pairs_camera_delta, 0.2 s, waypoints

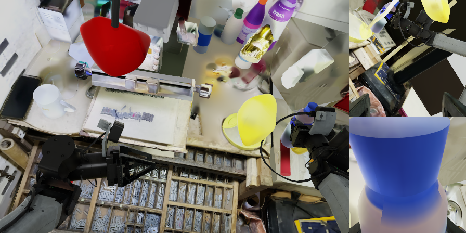R 405 16 738, 5 -58 81, 100 4 -3, 50. L -64 104 541, 98 -5 21, 22 10 -97, 68. Camera 732, 13 -48 -87

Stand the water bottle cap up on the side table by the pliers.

R: position x=+40 y=-41 z=+29 rotation rx=+2.6 ry=+2.9 rz=+5.2 grip=-41 | L: position x=-10 y=-2 z=+4 rotation rx=-10.4 ry=-0.7 rz=-9.6 grip=+1
